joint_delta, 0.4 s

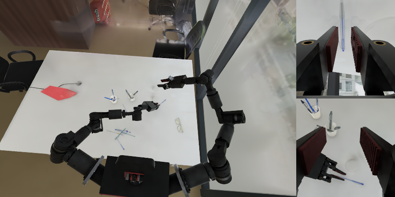R joints -37 47 85 -90 83 84 -17, 609 -88 362, 31 68 -67, 91 -43 -1, 47. L joints 28 92 -29 -62 -25 51 133, 589 -91 31, 50 -45 -73, 67 74 0, 18. Camera -91 -42 1367, 48 3 -88, 10 -99 2

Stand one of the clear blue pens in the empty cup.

R506500498509500504496502 L504500500501502496500504
